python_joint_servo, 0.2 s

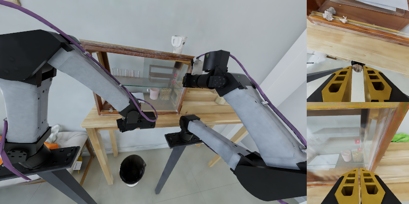R joints 4 14 44 -47 9 3, 174 -325 284, 95 -9 -29, -10 -100 0, 0. L joints -88 113 65 -48 -44 -102, 127 1 28, 69 9 -71, 19 -98 6, 19. Camera -246 -9 409, 81 -28 -52, -24 -96 13
right.servo_j([0.061, 0.239, 0.763, -0.822, 0.151, 0.048])
right.gripper.move(0.000)
left.servo_j([-1.527, 1.969, 1.135, -0.831, -0.772, -1.784])
left.gripper.move(0.019)

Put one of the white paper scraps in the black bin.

left.servo_j([-1.568, 1.990, 1.114, -0.896, -0.812, -1.852])
left.gripper.move(0.014)
